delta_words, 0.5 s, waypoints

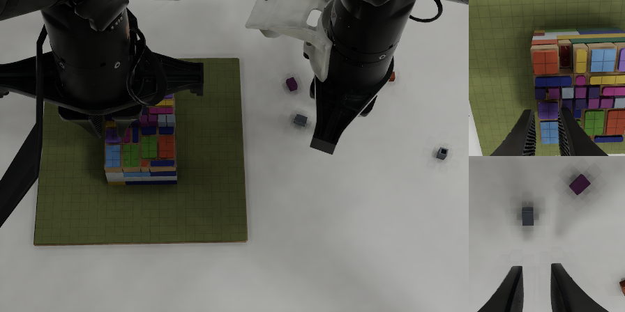R 123 632 339, 0 100 -1, 36 1 93, 17. L -83 612 308, 0 100 -2, 100 0 4, 14. Camera 680, 4 91 41, 100 -4 0

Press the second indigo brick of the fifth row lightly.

R right 0 close 1 L right 1 down 6 away 2 tipaway 0 close 1
